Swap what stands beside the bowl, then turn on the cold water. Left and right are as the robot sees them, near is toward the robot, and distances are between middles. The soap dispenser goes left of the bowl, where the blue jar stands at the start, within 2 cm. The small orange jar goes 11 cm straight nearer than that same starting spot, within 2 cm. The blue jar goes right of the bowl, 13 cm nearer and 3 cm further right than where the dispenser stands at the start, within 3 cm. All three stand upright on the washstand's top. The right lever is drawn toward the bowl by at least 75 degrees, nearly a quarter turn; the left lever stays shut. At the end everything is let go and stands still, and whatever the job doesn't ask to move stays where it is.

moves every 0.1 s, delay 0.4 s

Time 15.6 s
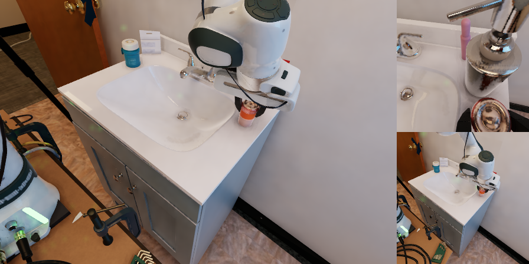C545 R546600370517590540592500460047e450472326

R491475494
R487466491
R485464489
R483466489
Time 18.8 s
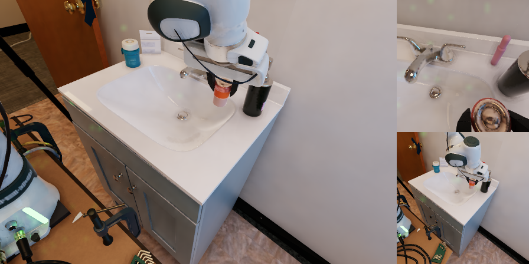C545 R519589381513591540593502463047e432464317

R422493526501498497490
R423494526501498497490
R424495527501498496490
R425495527501498496490
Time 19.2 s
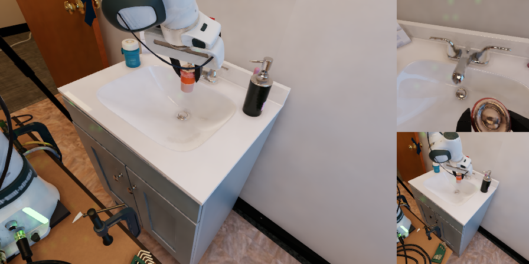C545 R494587394512591541594503466047e422461314

R427496527501498496490
R430497526501498496490
R433498525501498496490
R437499525501498496490
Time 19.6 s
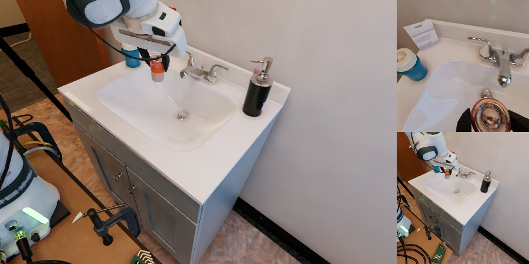C545 R473587404511591541595503468047e416461313

R440500525501498496490
R451504523501499496490
R461508521501499496490
R477517516502500497490
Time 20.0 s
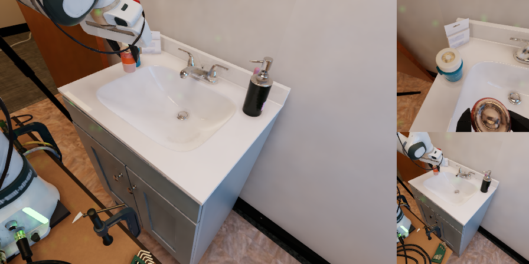C545 R445588416509591541596503472047e409461316

R488524512502500498490
R496524508
R499521507e505507527
R499516507503500501490
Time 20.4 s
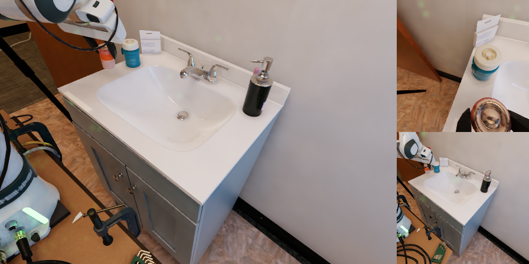C545 R429591422511591540596500473047e404463320

R499511507503499501490
R499504507503500501490
R499500507503500500490
R499498506
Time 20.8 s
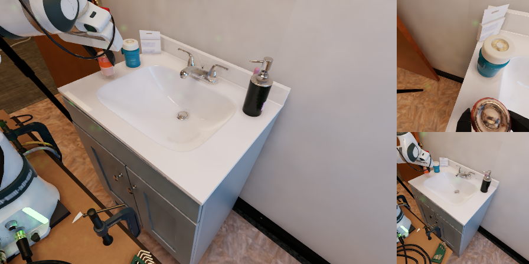C545 R428599422512591540596499473047e403464327

R498498505
R498498504
R498498504
R499498504
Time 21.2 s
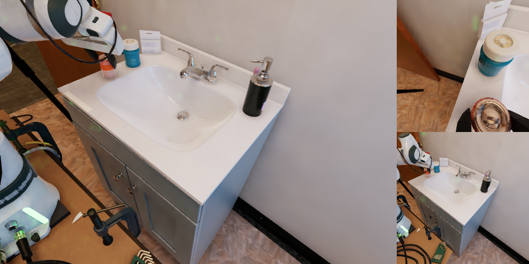C545 R429601423512591540596499473047e404465330

R500499503
R502500502
R503500501
R503501500
hold
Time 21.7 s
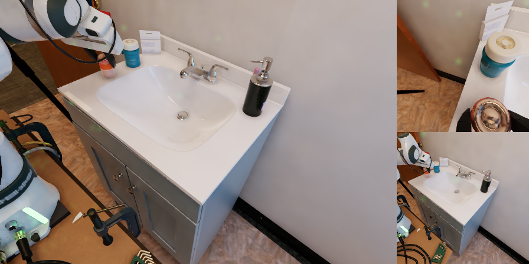C545 R427600424511590541596500473047e404465330

hold
hold
R501500500500500500535
R501500500500500500535
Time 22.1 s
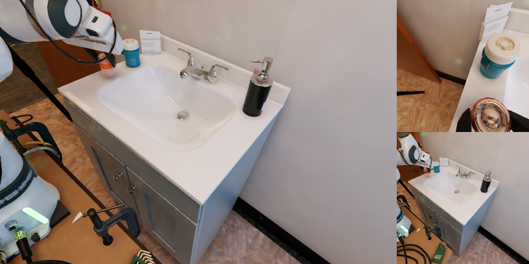C545 R428600424511590542596500473047e404465330

R501500500500500500528
R500501499500500500509
R500490499
R500479499
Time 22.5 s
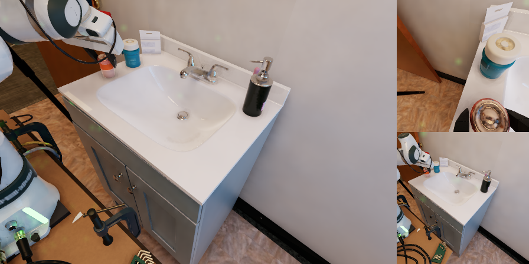C545 R428600424511590542596500473072e404465330

R501464501499501500500
R499455500496501501500e488490457
R504460507491506503500e493493470
R511465515487510504500e501496485
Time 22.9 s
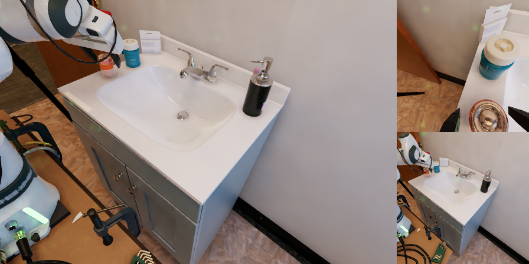C545 R429598425512589544596500472080e404465328

R519474523484515506500
R518488516487513505500
R518501510487512506500
R515507508489510507500
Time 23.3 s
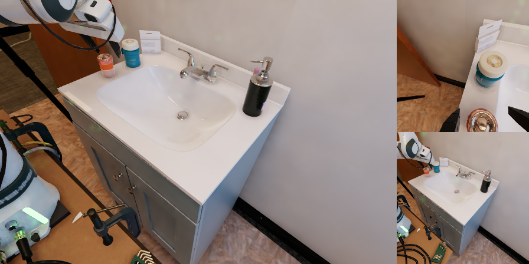C545 R430587429513591540595501468080e403463323

R509508506492508509500e603505505
R511504515491510514500e613513509
R515508519488512517500
R516512518487513516500
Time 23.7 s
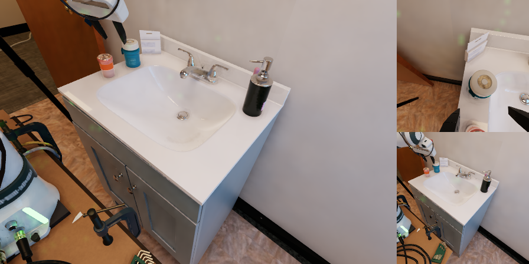C545 R436582434520594529590495456080e406463324

R514517517487511514500
R509521508490507510500
R505522501492503506500
R502522495493501504500
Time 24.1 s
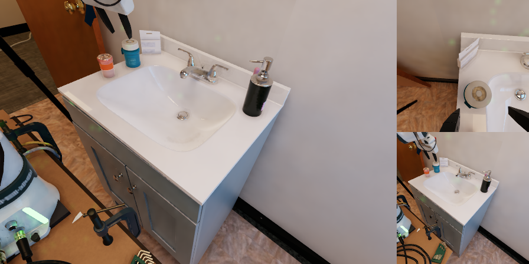C545 R441577441516597521583498444080e427465327

R502521492494500502500
R503520491494500501500
R503520491494500501500
R502518493495500501500
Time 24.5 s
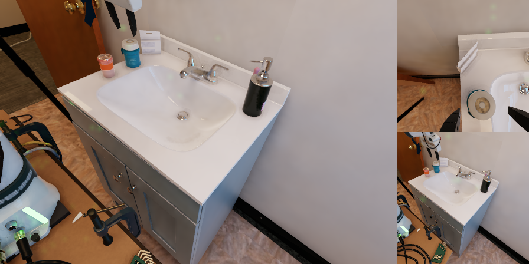C545 R442578445509598516579503439080e439469331

R500514497497500502500
R500509500
R500504501
hold
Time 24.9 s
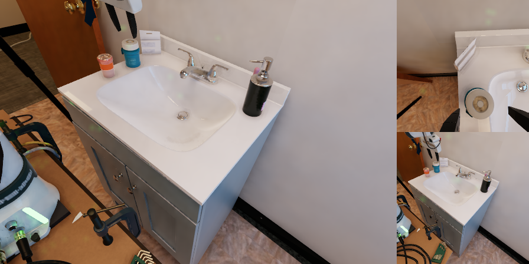C545 R443580443510599512579499439080e441470331

R500497500
R500497499
R499497498
R500498498
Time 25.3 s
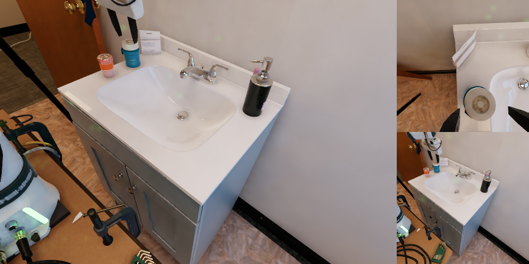C545 R443584443507599511579501439080e444472333

R500498498
R501498497
R501498497
R501498497
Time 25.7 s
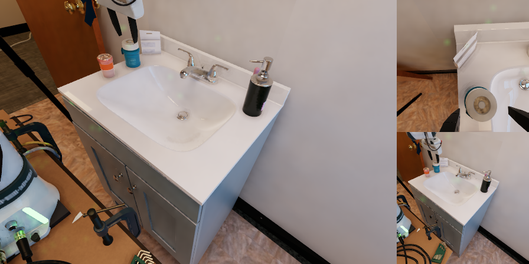C545 R443583444507599511579501439080e444472333

R501506499
R502514500
R502527502
R502540503
R500544505
R497546508501499504500
R496541508501499505500
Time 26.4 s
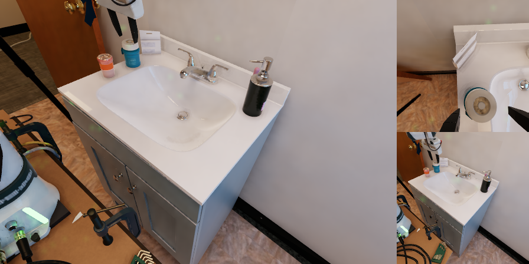C545 R444584443510599511579499438080e445473334

R495535509501499505500
R496526507501499505500
R496518509502499505500
R496512509502500504500
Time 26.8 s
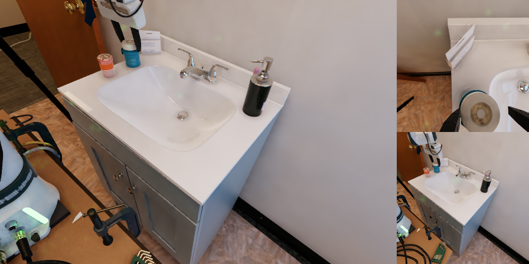C545 R445594443513599510579496439080e447476337

R497510508502500503500
R496510508502500503500
R496510507501499503500
R496510506501499503500
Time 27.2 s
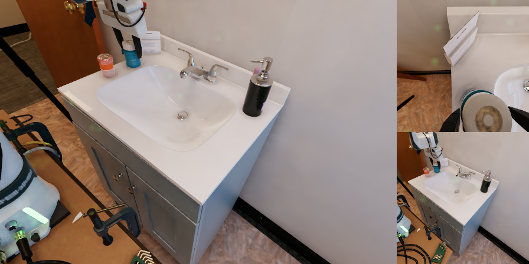C545 R445598443511599510579497439080e449478339

R497508505
R499505503
R500501502
hold
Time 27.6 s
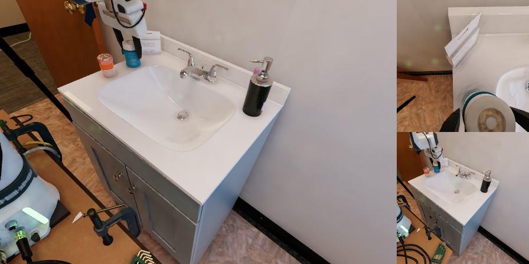C545 R445599444511599511579498439080e450479340

R501497499
R500497499
R500498498
R500498498
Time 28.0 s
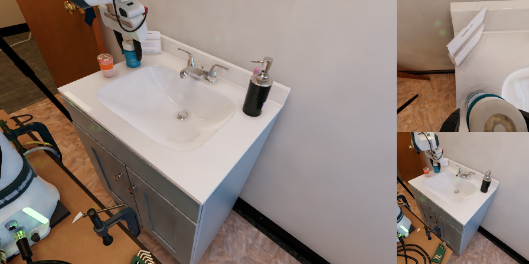C545 R444601446508599511579501439080e452481341

R501498498
R501498498
R501498498
R501498498
R501498498500500499460
R501497498500500499460
R501497498500500500460
R501497497500500500460
R502490496500500500460
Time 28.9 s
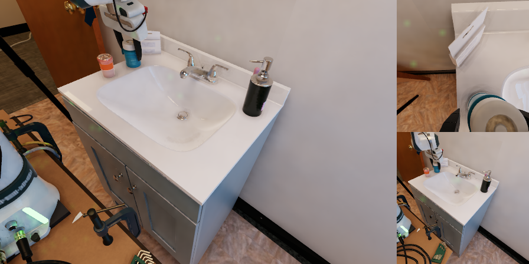C545 R444601446508599511579501439066e452481341

R502484495500500500460
R504474491
R505467486
R506467482
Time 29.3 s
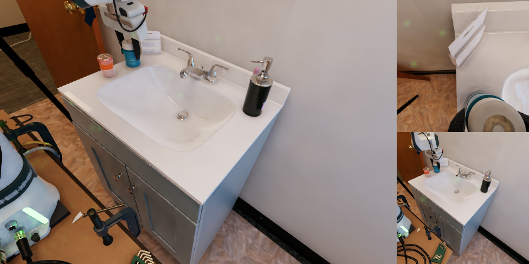C545 R444601446508599512579501439063e452480341

R506469480
R503480483
R500489487
R498496490498501501490
